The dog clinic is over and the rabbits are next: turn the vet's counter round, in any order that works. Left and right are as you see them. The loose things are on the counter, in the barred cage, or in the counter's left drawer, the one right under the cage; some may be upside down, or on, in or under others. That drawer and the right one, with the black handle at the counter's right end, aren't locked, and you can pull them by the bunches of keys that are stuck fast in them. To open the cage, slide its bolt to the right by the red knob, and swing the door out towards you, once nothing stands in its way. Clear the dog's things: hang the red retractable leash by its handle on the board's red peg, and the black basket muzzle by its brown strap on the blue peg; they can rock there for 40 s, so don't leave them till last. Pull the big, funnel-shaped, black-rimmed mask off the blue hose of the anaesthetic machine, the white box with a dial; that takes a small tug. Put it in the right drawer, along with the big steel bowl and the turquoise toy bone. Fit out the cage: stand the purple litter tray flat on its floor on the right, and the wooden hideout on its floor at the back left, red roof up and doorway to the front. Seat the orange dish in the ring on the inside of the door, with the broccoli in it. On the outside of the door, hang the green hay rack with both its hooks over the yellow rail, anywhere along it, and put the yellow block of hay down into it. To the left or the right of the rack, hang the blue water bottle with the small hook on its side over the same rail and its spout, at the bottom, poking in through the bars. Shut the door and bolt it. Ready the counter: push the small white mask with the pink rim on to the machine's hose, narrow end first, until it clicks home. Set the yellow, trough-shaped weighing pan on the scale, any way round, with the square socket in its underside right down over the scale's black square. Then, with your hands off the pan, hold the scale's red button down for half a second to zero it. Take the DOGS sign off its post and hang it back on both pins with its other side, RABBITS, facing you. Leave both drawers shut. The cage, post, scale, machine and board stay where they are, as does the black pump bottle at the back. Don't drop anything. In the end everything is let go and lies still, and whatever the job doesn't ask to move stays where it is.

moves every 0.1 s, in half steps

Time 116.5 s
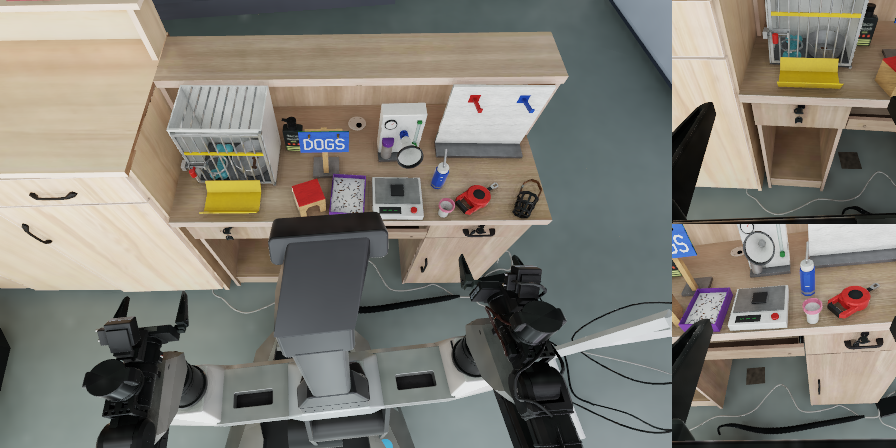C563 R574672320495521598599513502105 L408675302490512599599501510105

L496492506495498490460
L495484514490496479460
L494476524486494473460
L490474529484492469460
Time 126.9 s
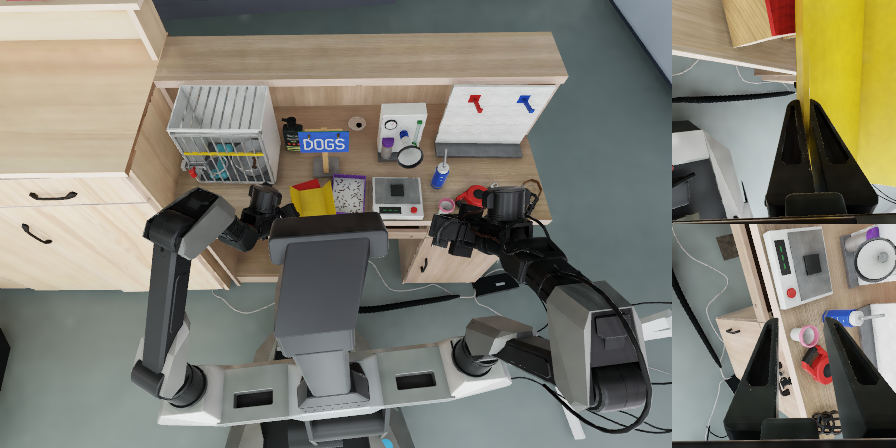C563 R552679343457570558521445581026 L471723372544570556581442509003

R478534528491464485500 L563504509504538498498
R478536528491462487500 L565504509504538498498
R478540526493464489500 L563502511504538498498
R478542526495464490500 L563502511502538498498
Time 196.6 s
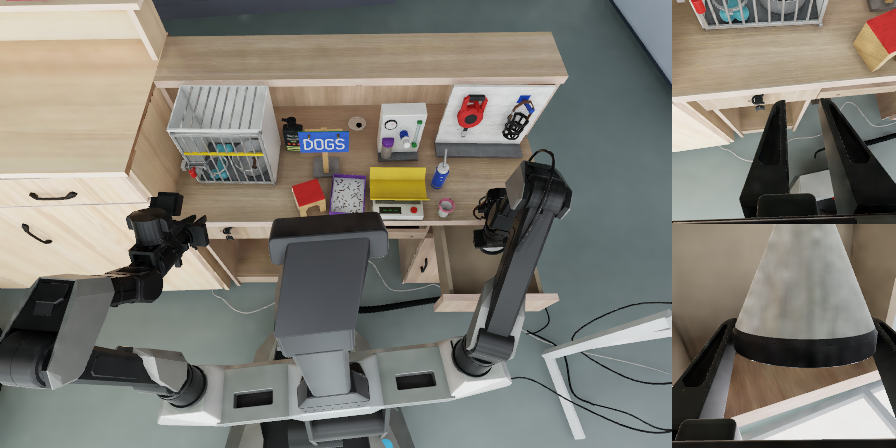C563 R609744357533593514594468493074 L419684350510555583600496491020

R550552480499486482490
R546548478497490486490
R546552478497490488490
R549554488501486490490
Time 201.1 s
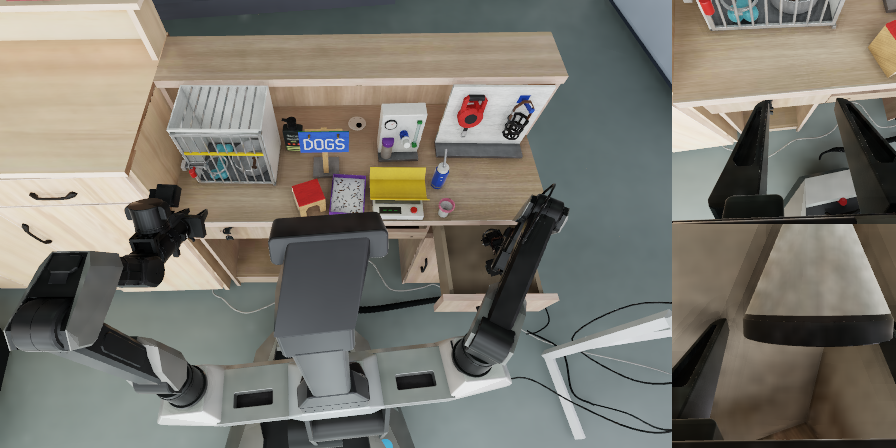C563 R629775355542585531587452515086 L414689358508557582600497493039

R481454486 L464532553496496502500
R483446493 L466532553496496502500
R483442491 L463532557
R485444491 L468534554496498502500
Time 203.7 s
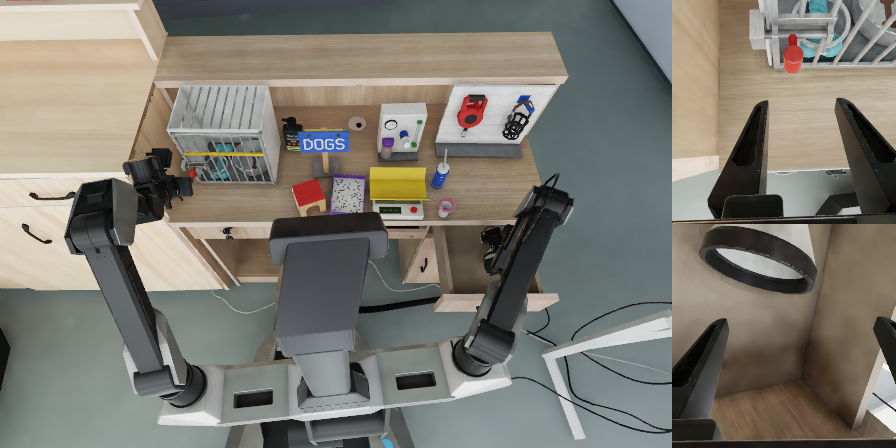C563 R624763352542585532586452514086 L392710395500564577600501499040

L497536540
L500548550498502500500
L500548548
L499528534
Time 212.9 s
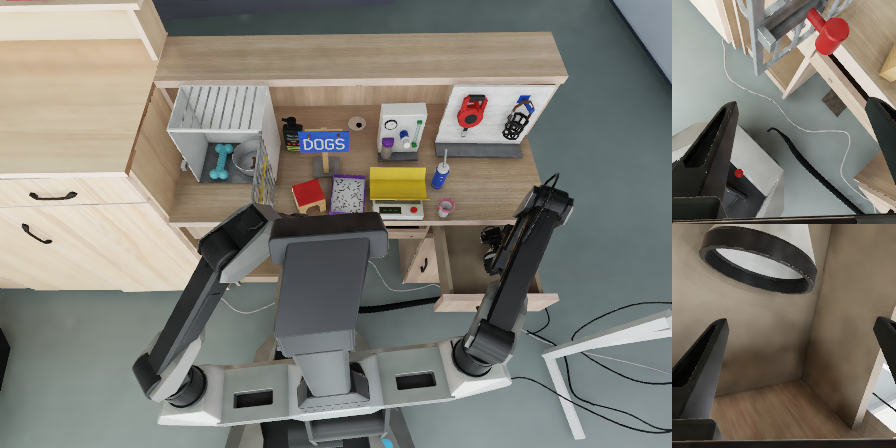C563 R624763352542585532586452514086 L458720350449569551563490577077

L454520450499512488500
L448526452495512486500
L445528461493512485500
L442530471491514485500
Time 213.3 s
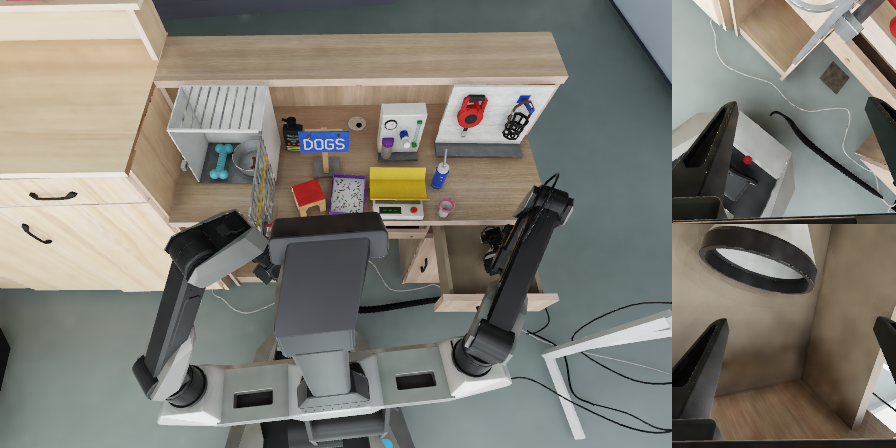C563 R624763352542585532586452514086 L450725342463576553570485570077

L445526482491518485500
L447522486491520485500
L440520493492522495500
L432520497496526504500
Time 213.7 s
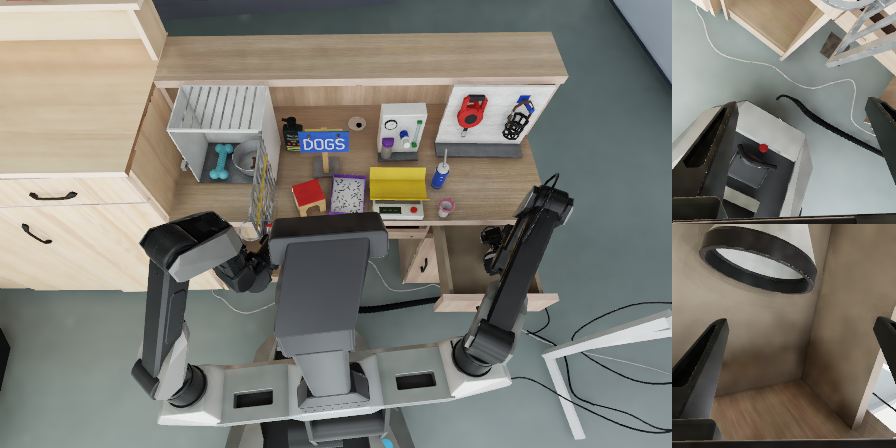C563 R624763352542585532586452514086 L441730341477581554581484557077

L427522504495524512500
L421524506493520517500
L443518505493512511500
L446516518494508504500
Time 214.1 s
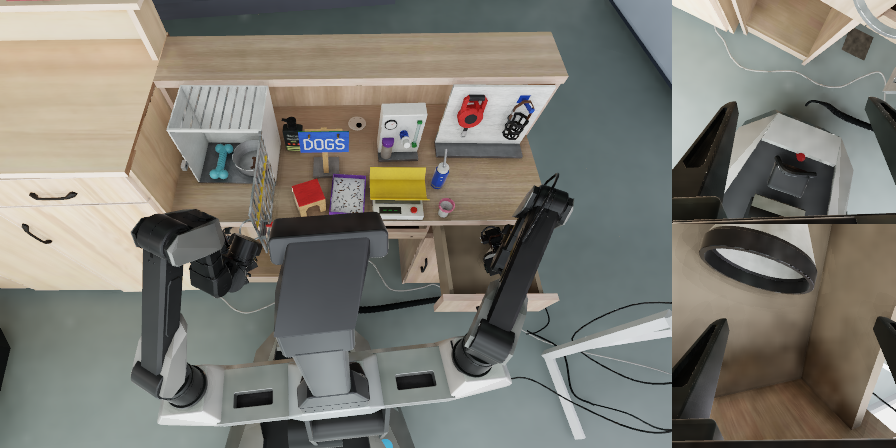C563 R624763352542585532586452514086 L428734343479581554589494545077

L445514536494510500500
L434514545494504498500
L459508531
L463504537502502496500
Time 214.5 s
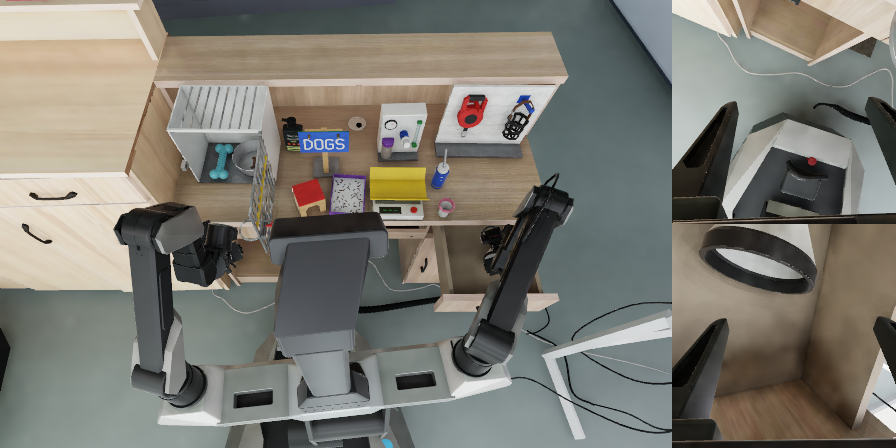C563 R624763352542585532586452514086 L419736349483583552591494540077

L462504549502510494500
L445504562504504494500
L465500539
L477502542506504498500
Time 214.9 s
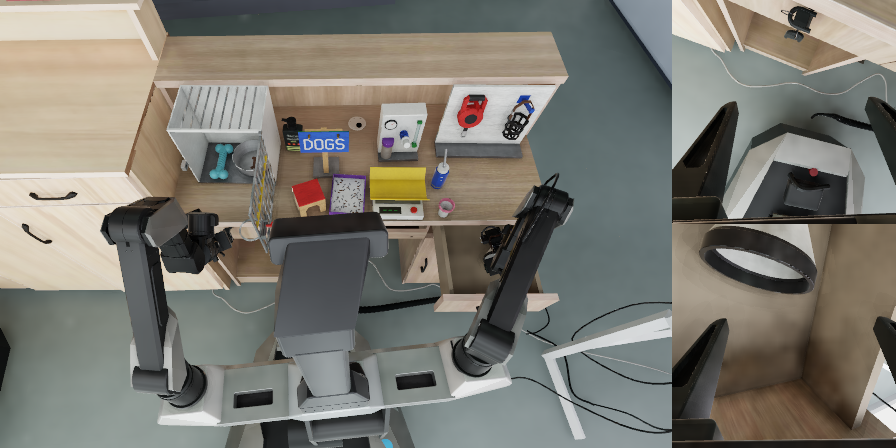C563 R624763352542585532586452514086 L412736358487583555592490537077

L481502559508512497500
L474502574512512495500
L478500546508504499500
L490502547508506501500
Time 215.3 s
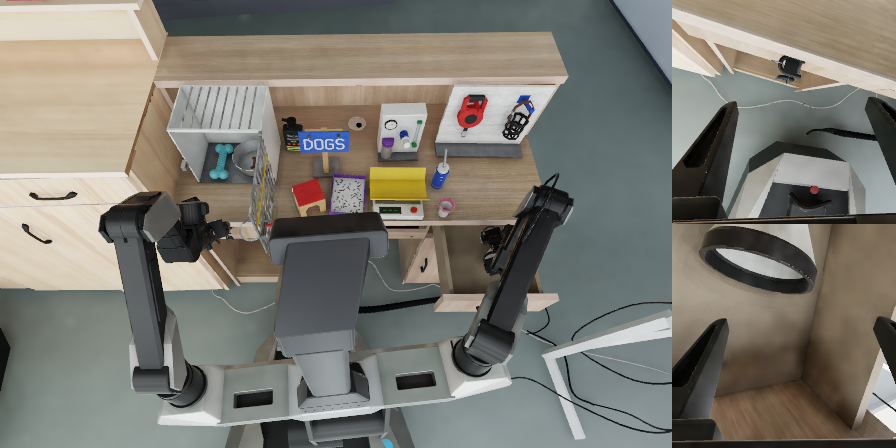C563 R624763352542585532586452514086 L409737369493579561595486528077

L497502562512512501500
L498500578516512499500
L496500550510506501500
L492500550512504505500
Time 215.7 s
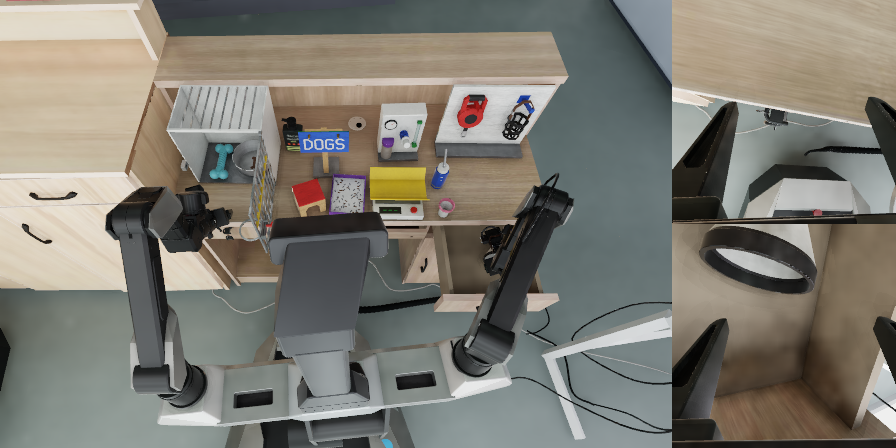C563 R624763352542585532586452514086 L409737381498574567597485520077

L493500564515504509500
L490500577519504512500
L494498550513504507500
L493496542513500509500
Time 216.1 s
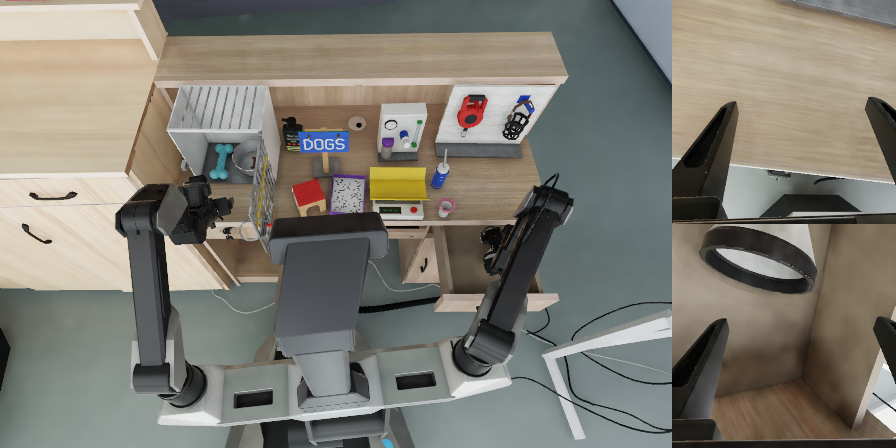C563 R624763352542585532586452514086 L408737391496567574598488516077

L488496545515496513500
L492496550517496511500
L495498540513498509500
L496498524507500507500
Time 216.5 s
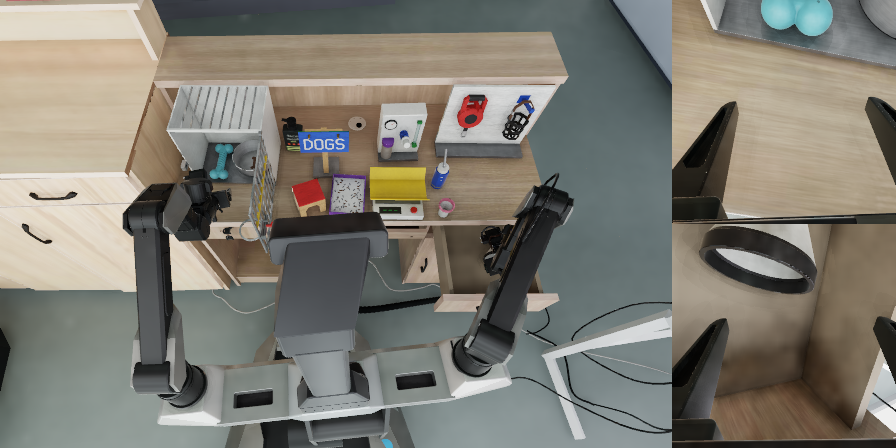C563 R624763352542585532586452514086 L405736400489559580598494518077

L498496520507498507500
L498496520509496507500
L501498518507498507500
L501498516507498507500
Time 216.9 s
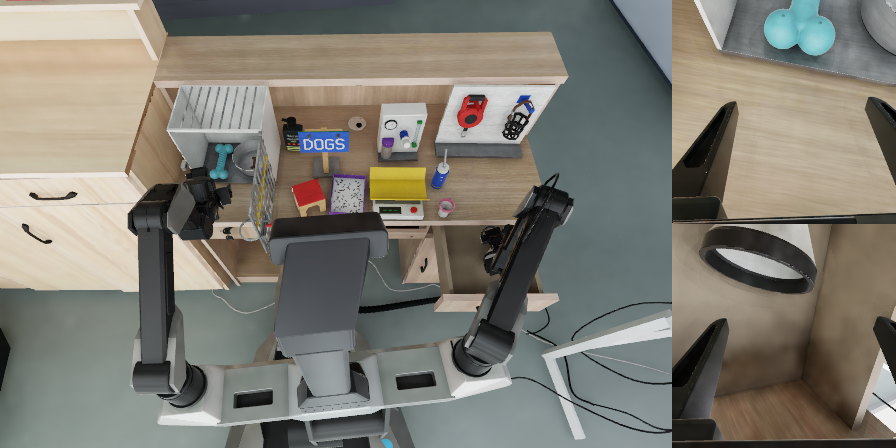C563 R624763352542585532586452514086 L404735403484555582598497520077

L499496518507496507500
L499496518508498505500
L499496518508498505500
L499496510504498504500
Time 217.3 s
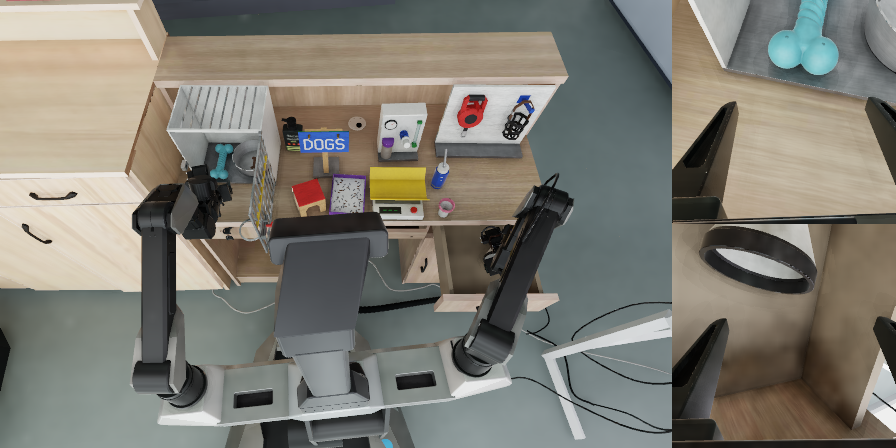C563 R624763352542585532586452514086 L404735406481550584597500523077

L502498504
L502498502
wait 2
L500512528
L500526554
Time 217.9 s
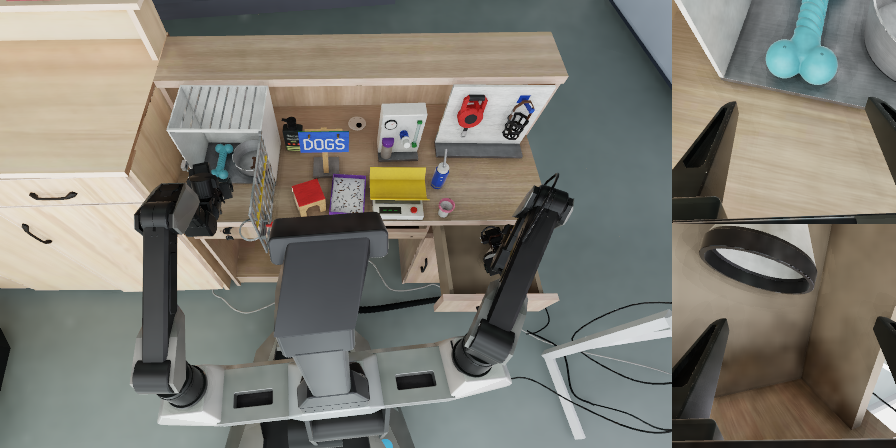C563 R624763352542585532586452514086 L404736410480550585597500523077

L499524540
L495526540
L492528546500498500500
L493520542
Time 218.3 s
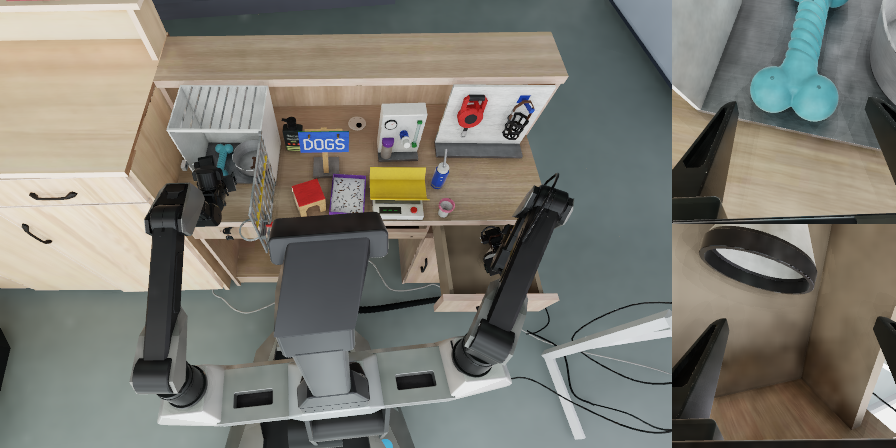C563 R624763352542585532586452514086 L404741418480549585597500522077

L491522531
L492518529
L492512519
L493506507500500500460
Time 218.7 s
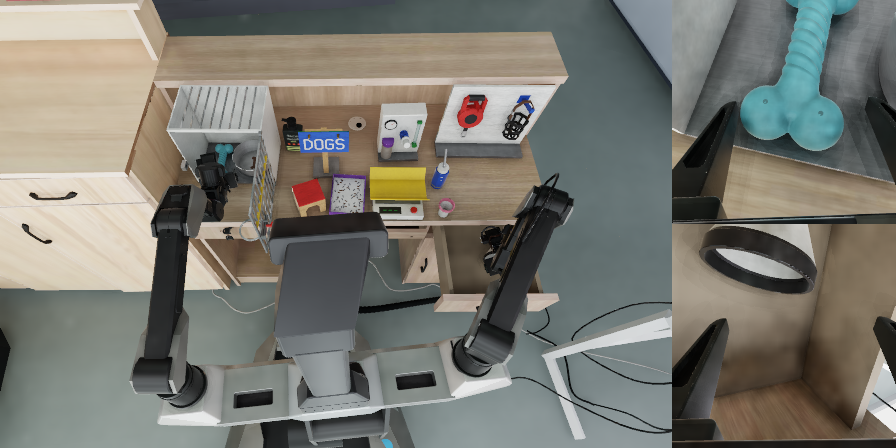C563 R624763352542585532586452514086 L403743423480549585597500523070

L496502502498500500460
L498500500498500500460
L498502500500500500460
L498502500500500500460
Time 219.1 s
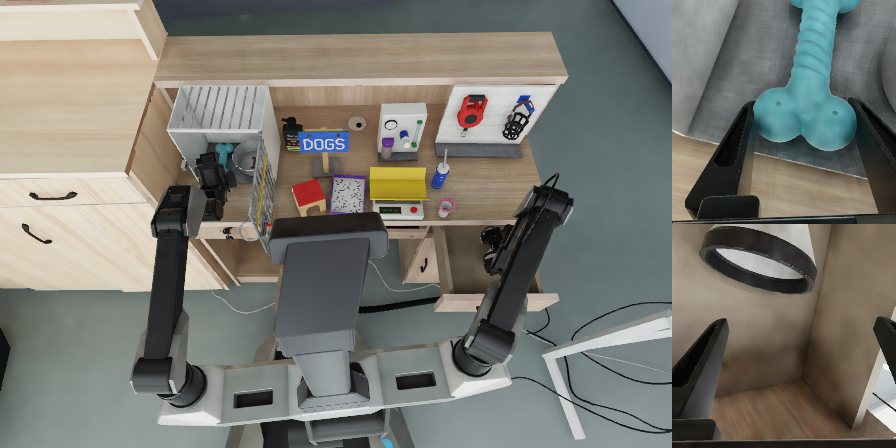C563 R624763352542585532586452514086 L403743423480550584597500523054

L498502498500500500460
L498478498
L500452500
L500458502
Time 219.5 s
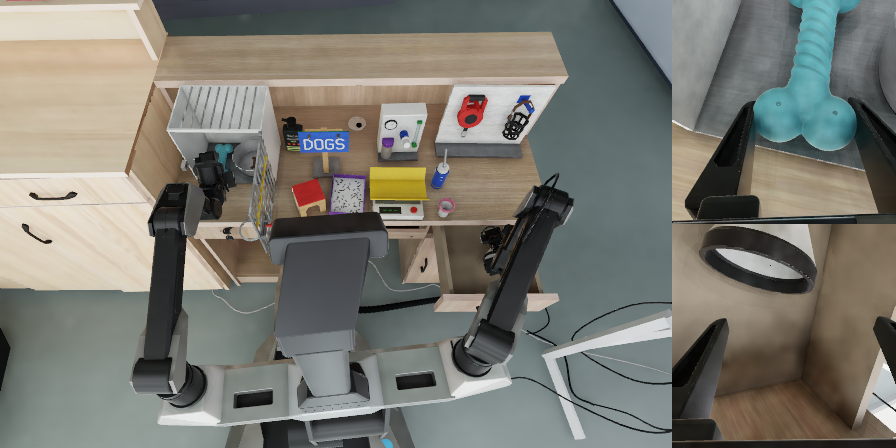C563 R624763352542585532586452514086 L403740422480551584597501523054

L500472506
L500492502
hold
hold
